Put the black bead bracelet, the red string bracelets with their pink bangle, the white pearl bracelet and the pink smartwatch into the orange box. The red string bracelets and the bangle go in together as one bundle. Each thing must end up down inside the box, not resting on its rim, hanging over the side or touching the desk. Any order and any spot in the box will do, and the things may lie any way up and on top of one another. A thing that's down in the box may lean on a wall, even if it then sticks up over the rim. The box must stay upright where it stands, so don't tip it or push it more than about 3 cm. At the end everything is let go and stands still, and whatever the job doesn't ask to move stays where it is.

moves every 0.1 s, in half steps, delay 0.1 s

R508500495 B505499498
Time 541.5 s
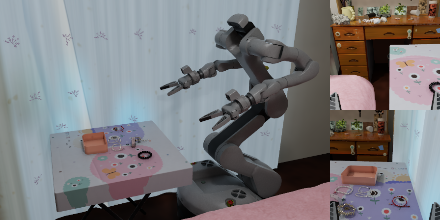C520 R500650748411534468465498594119e659602786 L551654622414537465463503593119e701597682 E500544

R514500490500496500500 B510498492
R519500490 B515498488
R521502491500494500500 B519497486
R521502489 B521496485
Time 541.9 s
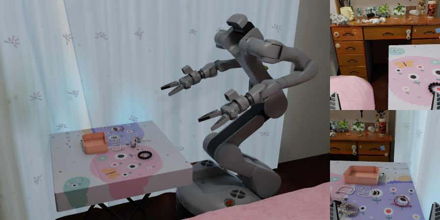C520 R501649747412533467464498593119e659599785 L547654623414537466465503593119e699597680 E500544

R521502489500496500500 B521496485
R521502488500496500500 B521495485
R521502488503494499500 B521495485
R521502488503494499500 B522495484
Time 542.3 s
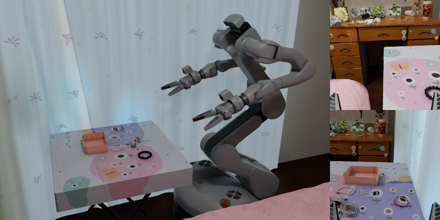C520 R502650747412534467465498594119e658594784 L540654624413537469468503595119e693597676 E500544

R521498488500494500500 B522496484
R521500486 B522496484
R521502488500496500500 B522496485
R520502489500494500500 B522496485
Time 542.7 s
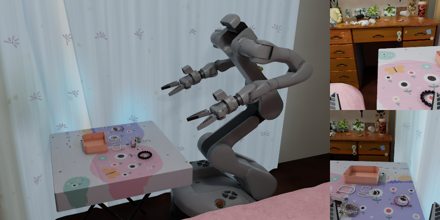C520 R502649747412534467465498594119e657589782 L532654625412537472471503596119e687597672 E500544

R520502487 B522495485
R522502488500496500500 B522495484
R522502487500496500500 B522495484
R522502489500494500500 B522496485
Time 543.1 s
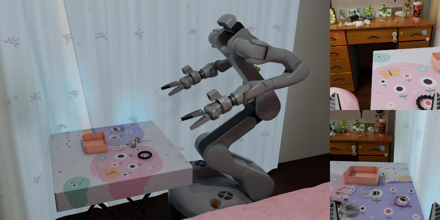C520 R501649747411533468465498594119e655585780 L524654626411537474474503596119e680597669 E500544

R522502487500494498500 B521496485
R521502489502496499500 B521496485
R520498486500496500500 B521496485
R519498488500494500500 B522496485
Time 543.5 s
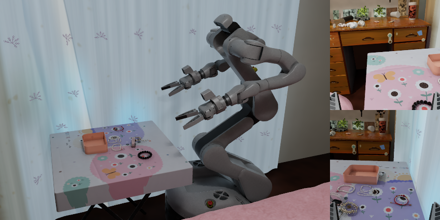C520 R502649747412534468465498594119e653581779 L517654628410537477477503597119e674597665 E500544

R522502486 B522496484
R521502488500496500500 B522496484
R521502488500494500500 B522495484
R521502488 B522495485
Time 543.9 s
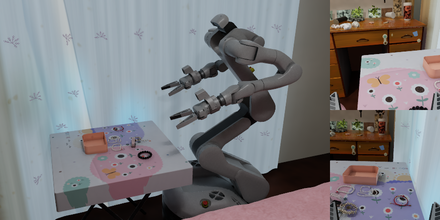C520 R502649747412534467465498594119e651577777 L509654630409537480480503598119e668597662 E500544

R521500488500496500500 B522495485
R523500488500494500500 B522496485
R522502488 B522496485
R520502487500496500500 B522496485
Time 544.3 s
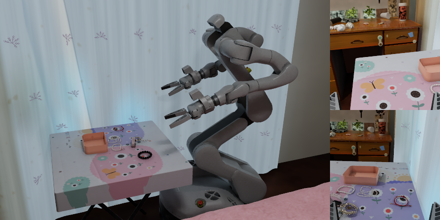C520 R502649747412533468465498594119e648573775 L502654632409537483483503598119e661597659 E500544

R520500487500494500500 B522496484
R520500487500494500500 B522496484
R522502487500494500500 B522496484
R522502487 B522496485
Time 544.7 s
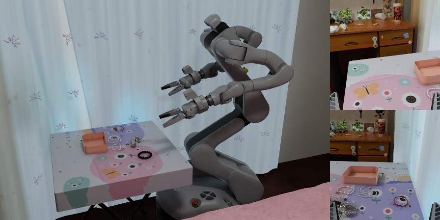C520 R502649747411533467465499594119e645570774 L494654635408537486486503599119e654597657 E500544

R522502487502496498500 B522496485
R522500486502494498500 B522496485
R520498486 B522496485
R520500486500494500500 B522496485
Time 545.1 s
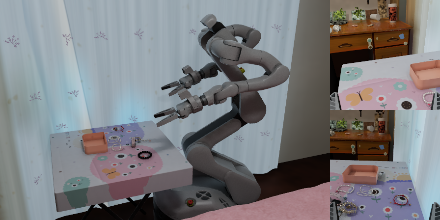C520 R502649747412534468465498594119e642566772 L487654637408537489489503599119e648597654 E500544

R521502488 B522496485
R521500488500496500500 B522496484
R521500486500494500500 B522496484
R521500485 B522496484
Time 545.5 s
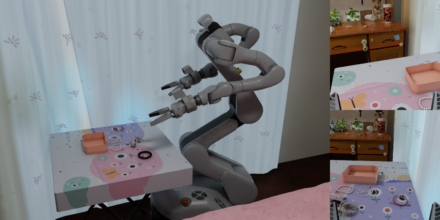C520 R502649747412534468465498594119e639563770 L479654640408537492493503600119e641597652 E500544

R521500487500494500500 B522496485
R521500487 B522496485
R514500493 B517497489
R506502496 B512498494
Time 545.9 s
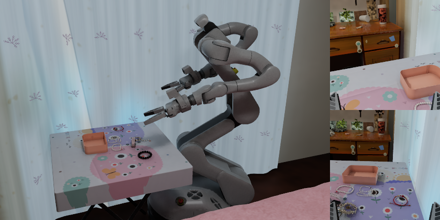C520 R501649747411534468466498594119e636561769 L472654643407537495496503600119e635597650 E500544

B508499497
hold
hold
hold
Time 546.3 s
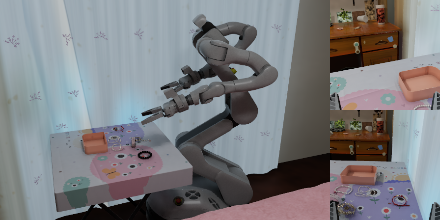C520 R500650748411534469466498594119e635561769 L471654643407537495496503600119e632597649 E500544

hold
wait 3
L498510498496508492460
L498522498490516484460
L494534502485530474460
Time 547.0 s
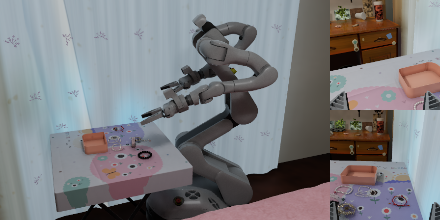C520 R500650747411534469466498594119e635561769 L471656642410543498501507600075e630600644 E500544

L492544500481538465460
L488544502477542461466
L486542502477544461489
L484542500475546461500
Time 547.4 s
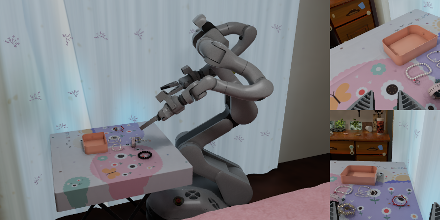C520 R500650747411534469466498594119e635561769 L471667642427567514533516593030e613607621 E500544

L484544492475546461500
L484542486473544463500
L484542484471544463500
L488544484473544461500e310378413
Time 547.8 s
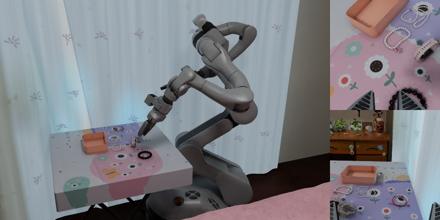C520 R500650747411534469466498594119e635561769 L471678642456587521565515574030e580601594 E500544

L485540476471544461500e309360447
L479536471471542465500
L467522467473540469500
L451502465476530481500e368462511
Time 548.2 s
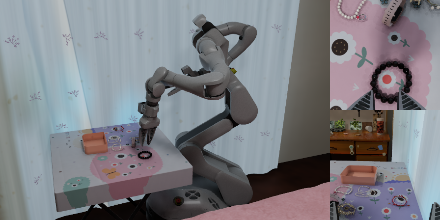C520 R500650747411534469466498594119e635561769 L475691641489598516586502551030e547583586 E500544

L451496471480528484500e386496513
L453486479486520492500e418498510
L454476487490512498500e446494507
L452468495496504506500
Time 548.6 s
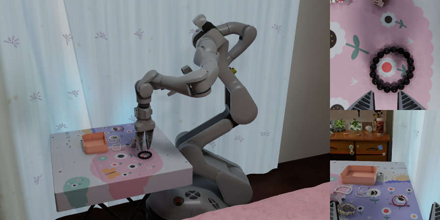C520 R500650747411534469466498594119e635561769 L472693638499600508592498540030e534581587 E500544

L474482499
L494496500
hold
hold
